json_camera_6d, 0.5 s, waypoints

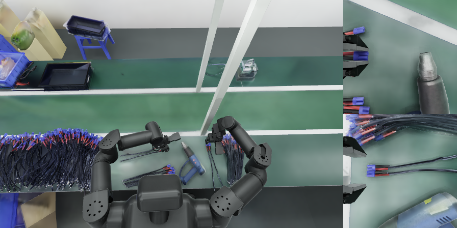R 285 204 1221, -1 47 88, -100 3 -3, 50. L -37 250 1239, 16 41 90, 37 82 -44, 18. Camera 1274, 1 -47 -88
{"right": {"position": [0.285, 0.204, 1.221], "rotation": [0.044, 0.879, -0.474, -0.999, 0.034, -0.031], "gripper": 0.050}, "left": {"position": [-0.037, 0.250, 1.239], "rotation": [0.914, -0.406, 0.025, 0.375, 0.817, -0.438], "gripper": 0.018}}

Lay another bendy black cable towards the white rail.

{"right": {"position": [0.285, 0.204, 1.221], "rotation": [0.045, 0.880, -0.474, -0.999, 0.034, -0.030], "gripper": 0.051}, "left": {"position": [-0.043, 0.250, 1.270], "rotation": [0.916, -0.400, 0.028, 0.372, 0.820, -0.436], "gripper": 0.004}}
